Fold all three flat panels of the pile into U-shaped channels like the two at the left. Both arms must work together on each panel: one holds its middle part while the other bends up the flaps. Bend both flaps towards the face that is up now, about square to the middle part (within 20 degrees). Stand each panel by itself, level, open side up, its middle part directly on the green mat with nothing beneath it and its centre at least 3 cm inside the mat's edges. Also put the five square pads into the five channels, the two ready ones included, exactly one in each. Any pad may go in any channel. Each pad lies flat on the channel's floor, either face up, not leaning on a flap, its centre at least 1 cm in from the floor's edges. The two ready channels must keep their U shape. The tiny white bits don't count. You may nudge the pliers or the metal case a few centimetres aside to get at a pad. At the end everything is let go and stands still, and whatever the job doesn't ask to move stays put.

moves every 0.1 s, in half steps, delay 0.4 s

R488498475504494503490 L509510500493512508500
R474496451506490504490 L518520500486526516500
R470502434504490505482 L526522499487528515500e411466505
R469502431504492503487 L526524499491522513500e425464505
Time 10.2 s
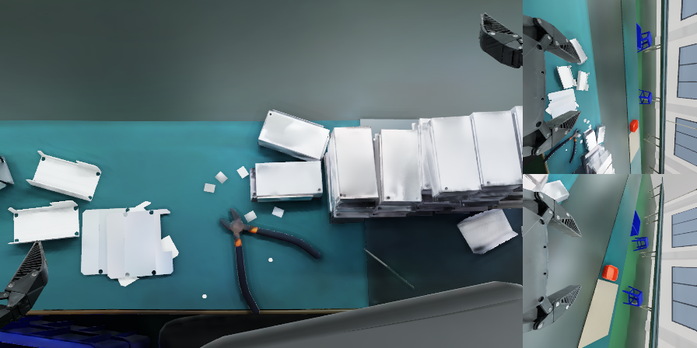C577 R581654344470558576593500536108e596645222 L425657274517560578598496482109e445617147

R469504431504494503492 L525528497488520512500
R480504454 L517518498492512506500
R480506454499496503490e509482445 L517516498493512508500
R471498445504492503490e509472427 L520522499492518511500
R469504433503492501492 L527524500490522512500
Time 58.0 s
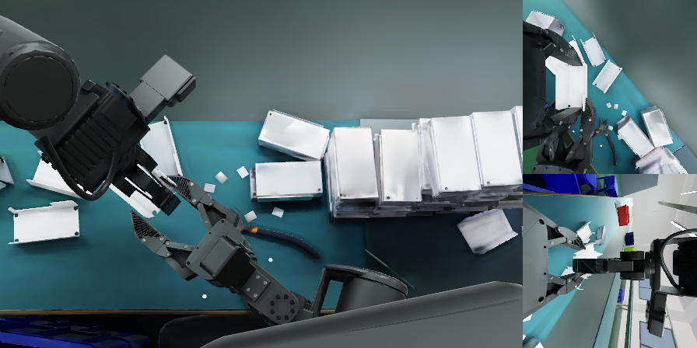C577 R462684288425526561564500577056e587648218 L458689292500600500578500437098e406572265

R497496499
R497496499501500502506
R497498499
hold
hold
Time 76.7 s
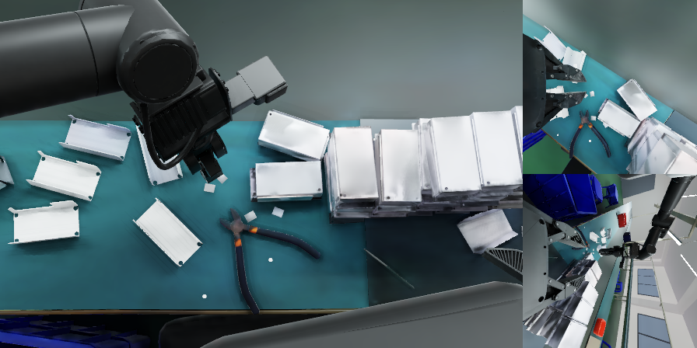C577 R560660260425526561564500577070e643579233 L480697300500600500555500417026e423588276

L509504496498496501500
L509504496500496500500
L509504496500496500500
L508504494500496500500
L503504496
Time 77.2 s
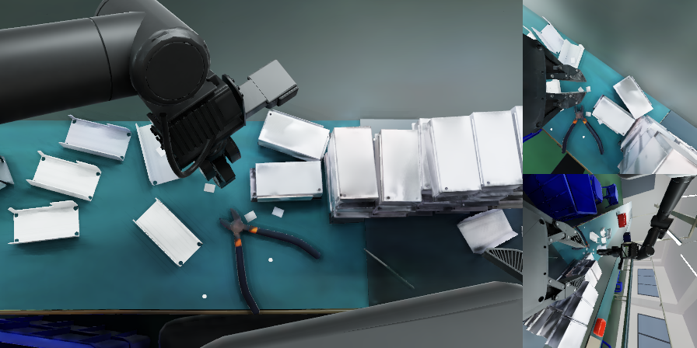C577 R560660260425526561564500577070e643579233 L483698299500600500560500420026e425590277

hold
hold
hold
hold
L499504498
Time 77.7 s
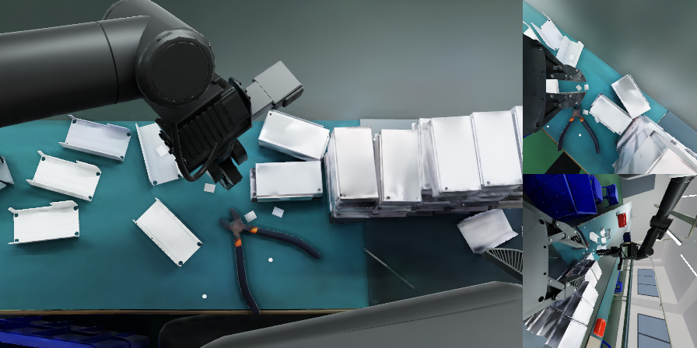C577 R560660260425526561564500577070e643579233 L485699298500600500562501421026e426591277

L500508500
L500510500
L500512500
L500512500
L500510500
L500510500
L500512500
L500512500
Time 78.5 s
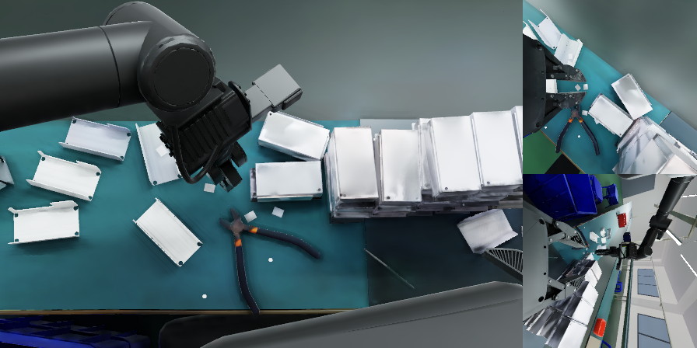C577 R560660260425526561564500577070e643579233 L485701298500600500562500421026e427593277

L500510500
L500510500
L500510500
L502510499
L502510499
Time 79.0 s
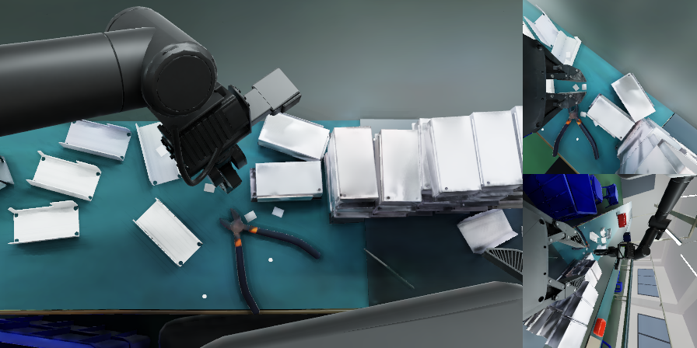C577 R560660260425526561564500577070e643579233 L485703298500600500562500421026e427594277

L500510500
L500506500
L500504500
L501504502
hold
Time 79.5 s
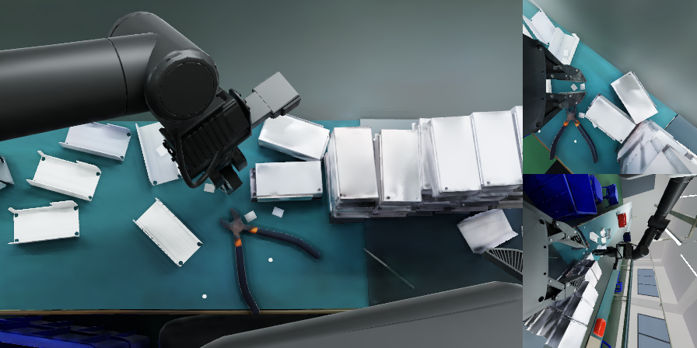C577 R560660260425526561564500577070e643579233 L485706298500600500562500421026e428595277

L500502500
L500502500
hold
hold
hold
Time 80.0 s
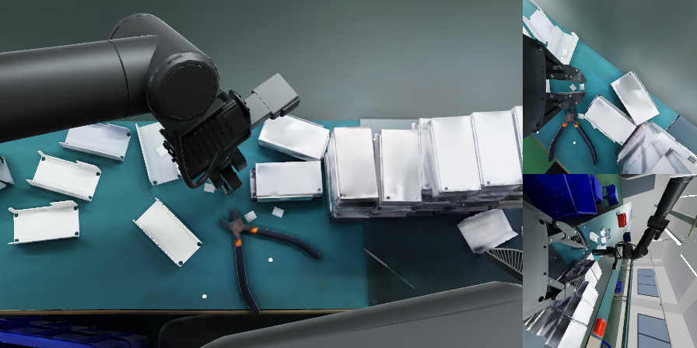C577 R560660260425526561564500577070e643579233 L485707298500600500562500421026e428596277

L500498500
L500496500
hold
L498496501500500500480
L498496501500500500480
L498498501500500500487
L500498500500500500492
L498498501500500500492
L499498503500500500492
L500498500
L500500500
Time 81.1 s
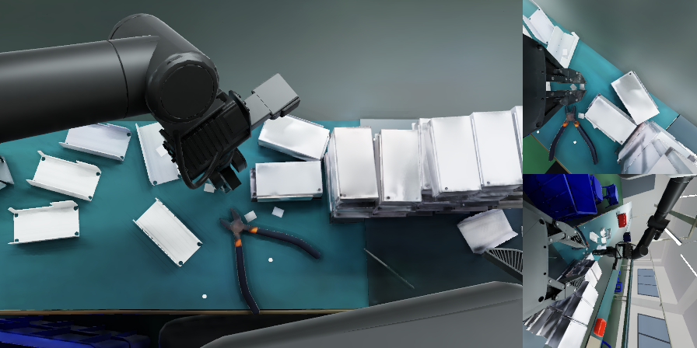C577 R560660260425526561564500577070e643579233 L484707298500600500562500421016e427595277

hold
L500488500
L500476500
L502448504
L502428504
L475446517502490499490
L445476524502478499490
L434490523500476500490
L435494523500476500490
L434496523500474500490
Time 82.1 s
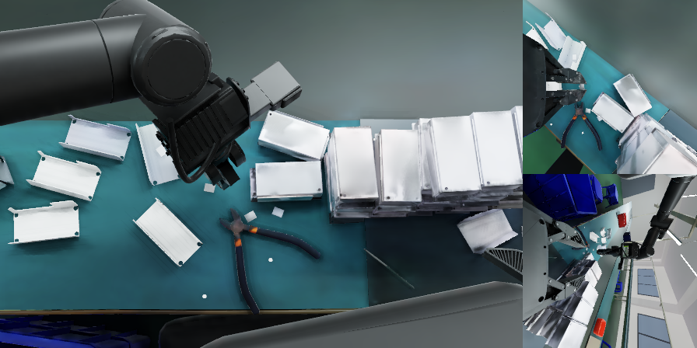C577 R560660260425526561564500577070e643579233 L484696298500600499563500422016e424590276

L438498523503474501490
L438500523502474499490
L433504522500474500490
L434504523501476502490
L437506522500476500490
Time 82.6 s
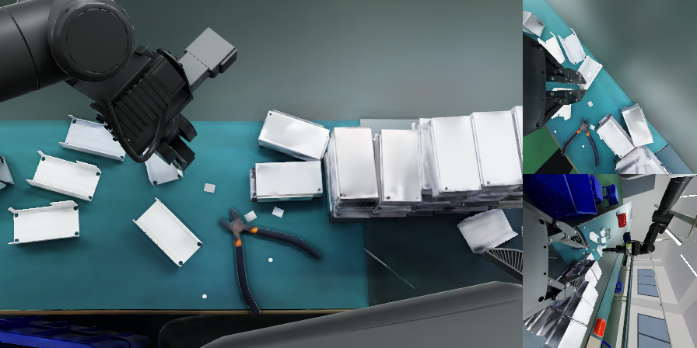C577 R560660260425526561564500577070e643579233 L467693303500600500578500437016e414587271

L436510520500474500490
L438510519500476500490
L462508509500486500490
L469508509500488500490
L469508509500488500490
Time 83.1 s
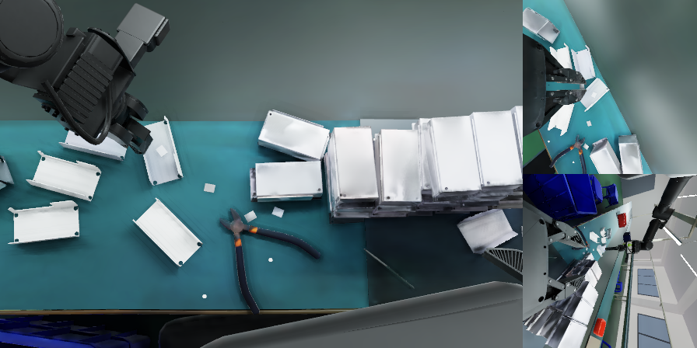C577 R560660260425526561564500577070e643579233 L451694309500600500590500456016e407586265

L467508509501488502490
L474506506500490500490
L479506503498492501490
L481506502498494501490
L487506502
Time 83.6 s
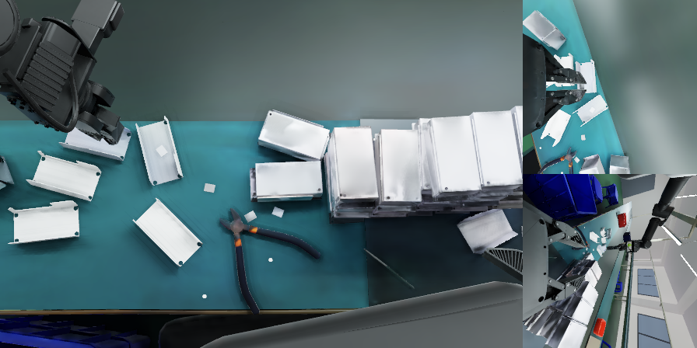C577 R560660260425526561564500577070e643579233 L441695312500600501595500468015e404586263

L487506502500496500490
L487504500
L487504500500496500490
L487504502500494500490
L492504502
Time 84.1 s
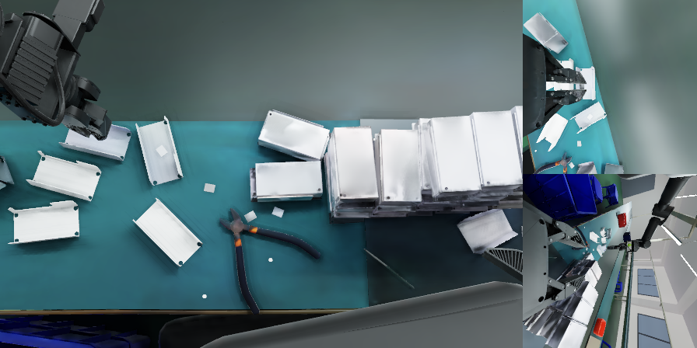C577 R560660260425526561564500577070e643579233 L437696314500600500596500473015e403587262

L496504500e503494505
hold
hold
hold
L504500500
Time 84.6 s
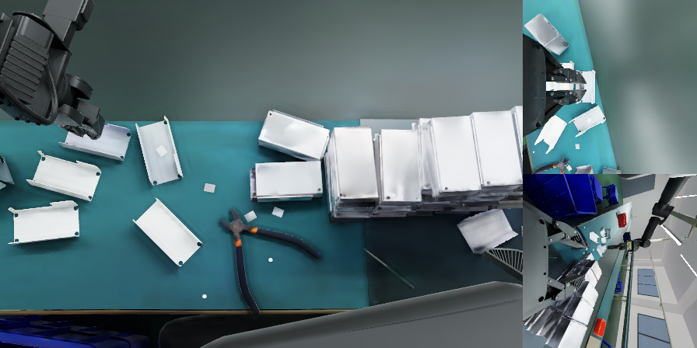C577 R560660260425526561564500577070e643579233 L435697314500600500597500476015e403587261

hold
hold
hold
hold
L500508500
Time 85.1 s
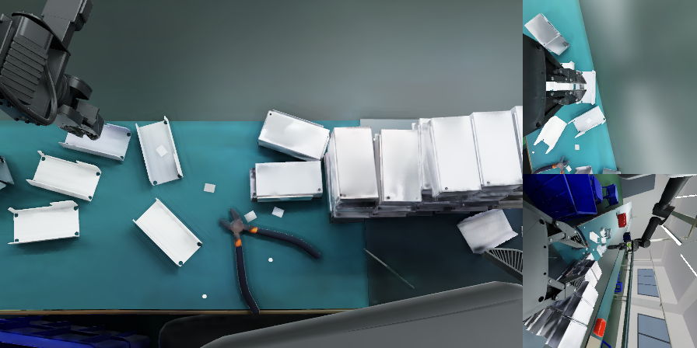C577 R560660260425526561564500577070e643579233 L435697314500600500597500477015e403586262

L500514500
L498522496
L498526496
L498524496
L497518499
L497516499
L497514499
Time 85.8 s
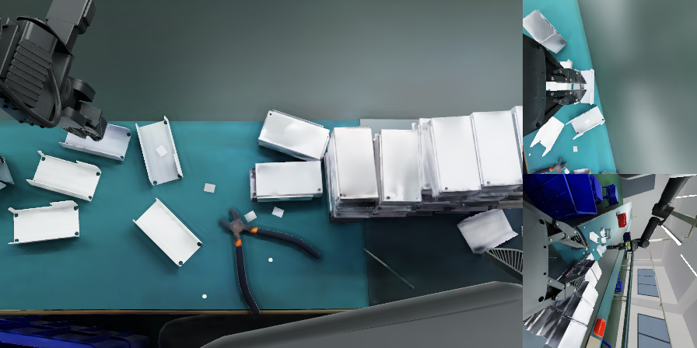C577 R560660260425526561564500577070e643579233 L435699314500600501597500476015e404587262

L498512496
L499512498
L497512499
L497510499
L497506499498500501514
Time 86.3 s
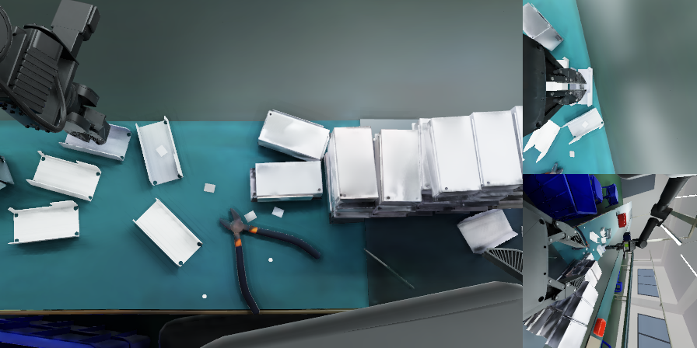C577 R560660260425526561564500577070e643579233 L435703314500600500597500476015e405589263

L499504498498500501512
L499502498498500501509
L498502496
L498502496
L496502497
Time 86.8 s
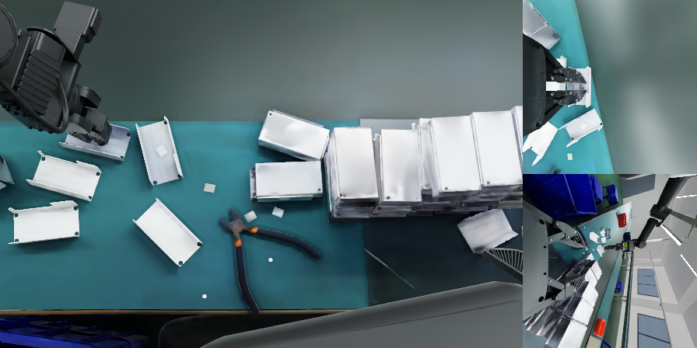C577 R560660260425526561564500577070e643579233 L435705314500600500597500476020e405590263

hold
hold
hold
hold
L500502500
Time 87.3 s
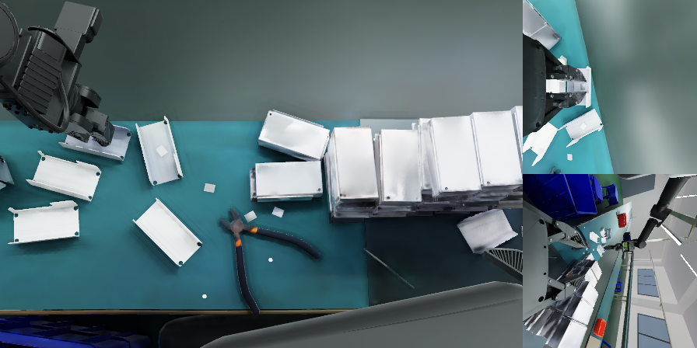C577 R560660260425526561564500577070e643579233 L435705314500600500597500477025e406590264

L500504500
L500506500
L500504500
L500504500
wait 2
L500500500
hold
